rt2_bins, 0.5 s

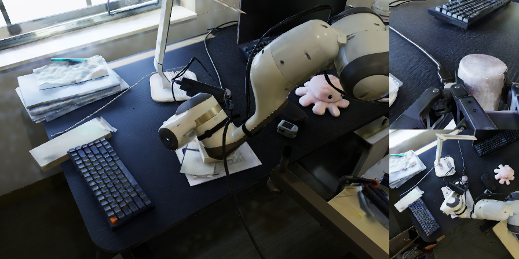R 597 264 59, 39 -88 -26, -91 -41 3, 42. Camera -81 880 791, 58 -42 -70, -59 -81 0

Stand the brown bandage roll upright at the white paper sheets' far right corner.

0 128 128 128 128 128 129 250
